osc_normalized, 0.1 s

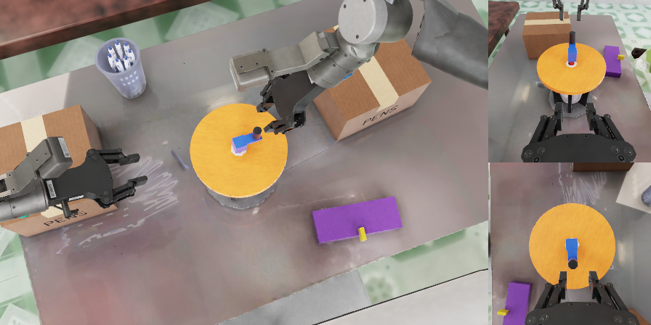R 395 -81 256, 1 50 -86, 100 -1 0, 29. L 383 140 240, 4 -93 -37, -100 -4 0, 31. Camera 117 51 1045, 27 -9 -96, -32 -95 0

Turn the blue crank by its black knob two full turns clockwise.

[-0.003, 0.017, -0.033, 0.000, 0.000, 0.000, 0.17, 0.000, 0.000, 0.000, 0.000, 0.000, 0.000, 0.11]
